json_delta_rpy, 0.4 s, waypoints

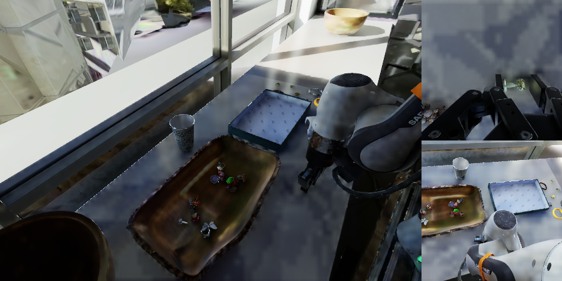R 302 69 12, 1 0 -100, 9 100 0, 37. Camera 203 568 574, 54 -53 -66, -72 -69 -4

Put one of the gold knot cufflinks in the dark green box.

{"arm": {"position": {"x": -1.0, "y": 1.1, "z": 7.0}, "rotation": {"roll": -0.2, "pitch": 0.1, "yaw": 0.0}, "grip": 0.00}}
